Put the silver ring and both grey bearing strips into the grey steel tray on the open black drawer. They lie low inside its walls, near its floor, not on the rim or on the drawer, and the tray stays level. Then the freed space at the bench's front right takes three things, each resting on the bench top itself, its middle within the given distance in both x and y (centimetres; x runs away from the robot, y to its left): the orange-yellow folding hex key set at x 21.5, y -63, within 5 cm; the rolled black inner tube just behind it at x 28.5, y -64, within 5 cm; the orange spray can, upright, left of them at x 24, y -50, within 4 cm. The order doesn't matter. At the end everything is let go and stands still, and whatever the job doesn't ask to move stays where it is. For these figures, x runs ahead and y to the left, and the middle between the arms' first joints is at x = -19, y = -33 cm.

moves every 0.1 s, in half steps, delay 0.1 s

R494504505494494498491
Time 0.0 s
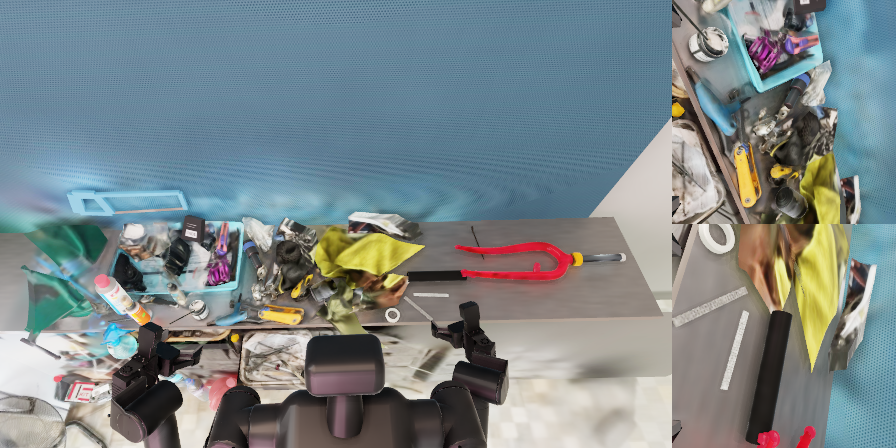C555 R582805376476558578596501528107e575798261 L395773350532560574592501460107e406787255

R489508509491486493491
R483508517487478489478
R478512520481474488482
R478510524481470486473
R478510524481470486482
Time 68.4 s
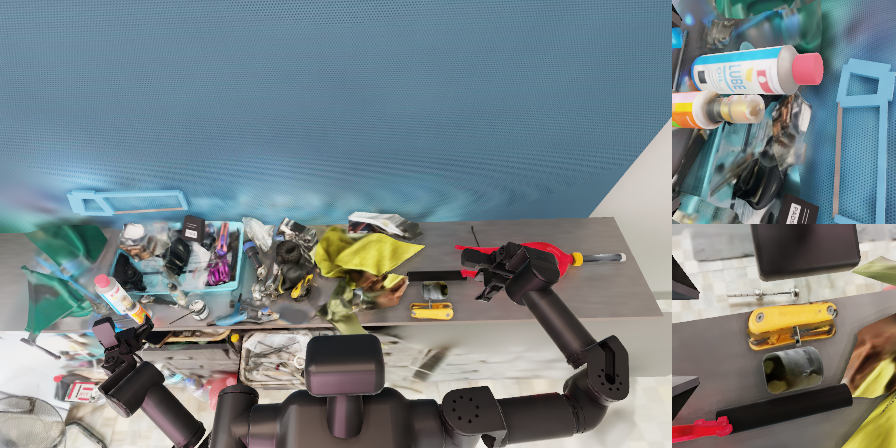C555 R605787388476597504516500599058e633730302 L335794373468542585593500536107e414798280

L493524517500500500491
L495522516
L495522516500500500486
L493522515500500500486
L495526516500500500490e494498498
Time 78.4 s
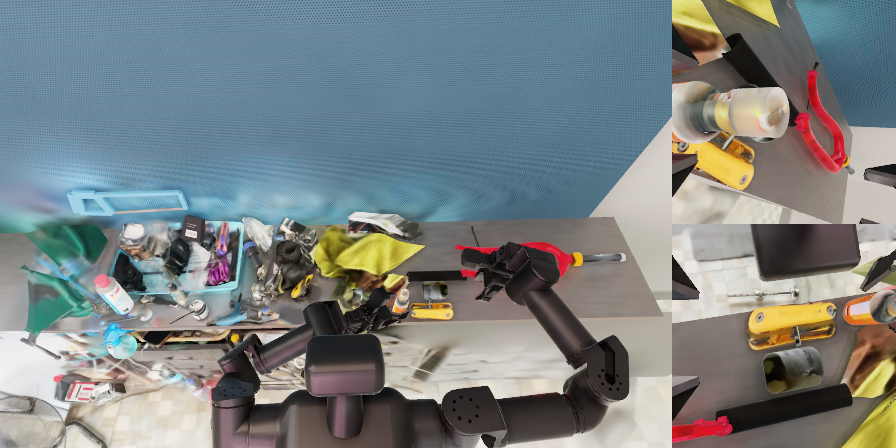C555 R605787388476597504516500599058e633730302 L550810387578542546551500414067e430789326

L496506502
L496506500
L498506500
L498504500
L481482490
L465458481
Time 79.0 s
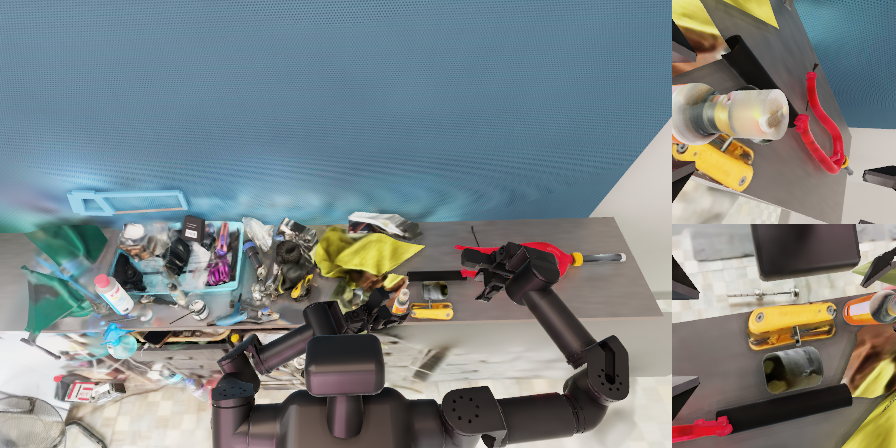C555 R605787388476597504516500599058e633730302 L550810387578542546551500414072e429789326

L448428476
L440416471
L444414473
L448422478
L457438482
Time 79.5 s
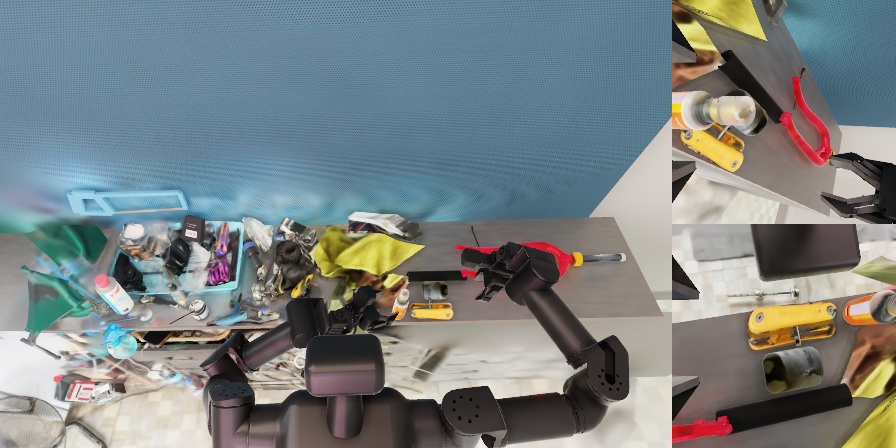C555 R605787388476597504516500599058e633730302 L538791379578543546551499414072e421787325

L467452489
L480476494
L492492501
L496502502
L496502502
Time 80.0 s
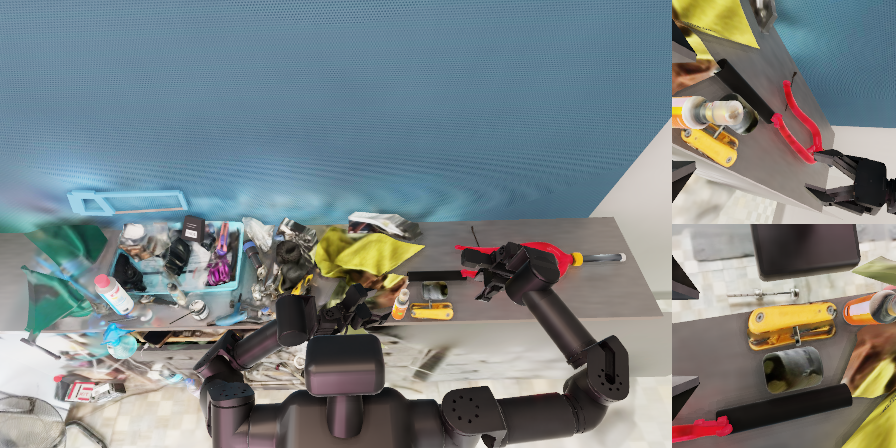C555 R605787388476597504516500599058e633730302 L533783377578542546551500414072e418785326

hold
hold
hold
hold
hold
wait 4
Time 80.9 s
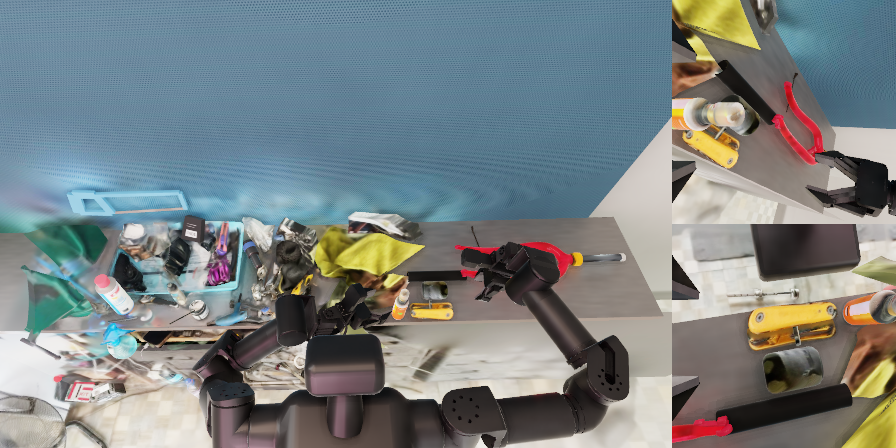C555 R605787388476597504516500599058e633730302 L532784377578542547551500414072e418785326

hold
hold
hold
hold
hold
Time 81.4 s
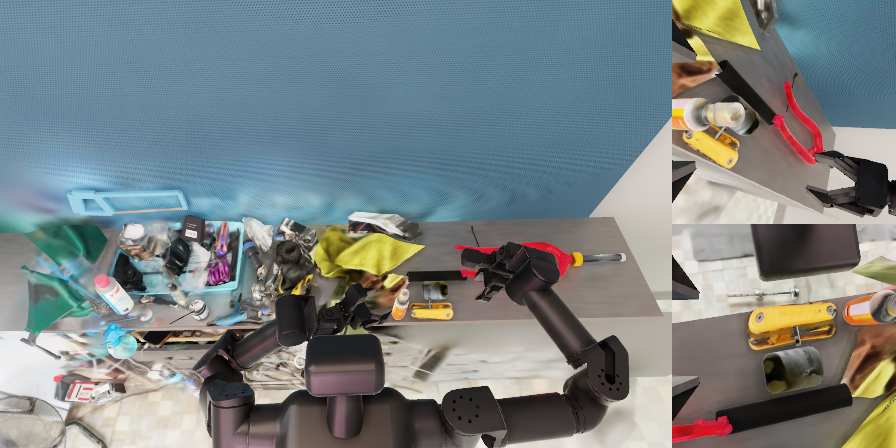C555 R605787388476597504516500599058e633730302 L532784377578542547551500414072e418785326

hold
hold
hold
hold
hold
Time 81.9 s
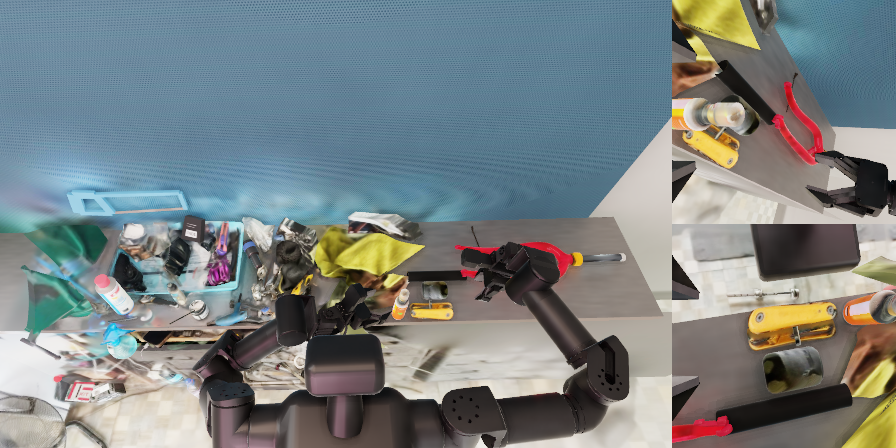C555 R605787388476597504516500599058e633730302 L532784377578542547551500414072e418785326

done
